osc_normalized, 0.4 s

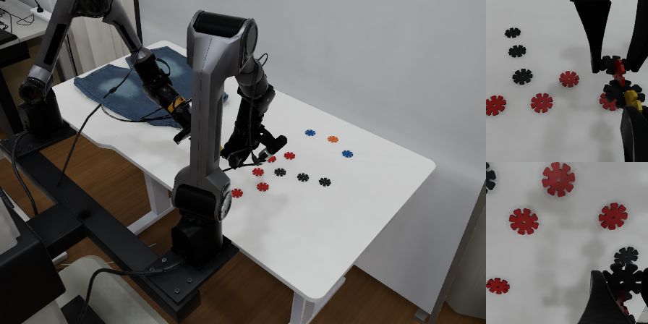R 245 -165 100, -5 22 -98, -100 -8 3, 31. L 239 -86 107, 7 -87 -50, -100 -9 1, 2. Camera -344 -717 794, 56 51 -66, 67 -74 0

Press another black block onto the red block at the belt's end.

[-0.006, -0.033, -0.013, -0.025, 0.005, 0.005, 1.00, 0.004, 0.021, -0.018, 0.015, 0.009, 0.014, 0.60]
